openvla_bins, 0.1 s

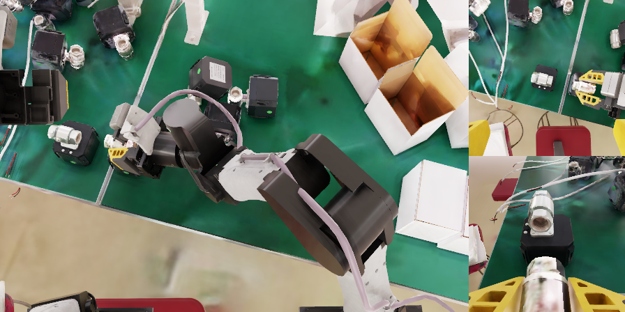R -203 -22 835, -91 -10 40, 26 -89 37, 29. L -281 -78 604, -1 -13 99, 100 0 1, 91. Camera 864, 2 -36 -93

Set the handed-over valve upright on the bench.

127 129 130 128 128 128 34 128 128 128 128 128 128 248
